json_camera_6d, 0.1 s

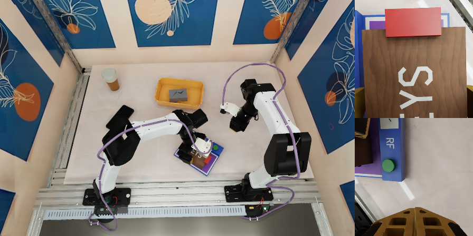R 246 43 917, -24 55 80, 56 -60 58, 0. L 83 158 953, 35 68 64, -56 70 -44, 90. Camera 961, -2 -51 -86
{"right": {"position": [0.246, 0.043, 0.917], "rotation": [-0.796, -0.583, 0.163, 0.556, -0.597, 0.579], "gripper": 0.000}, "left": {"position": [0.083, 0.158, 0.953], "rotation": [0.753, 0.207, -0.625, -0.560, 0.700, -0.443], "gripper": 0.090}}

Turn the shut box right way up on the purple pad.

{"right": {"position": [0.246, 0.043, 0.917], "rotation": [-0.796, -0.583, 0.162, 0.556, -0.597, 0.579], "gripper": 0.000}, "left": {"position": [0.084, 0.157, 0.948], "rotation": [0.750, 0.209, -0.628, -0.560, 0.706, -0.434], "gripper": 0.078}}
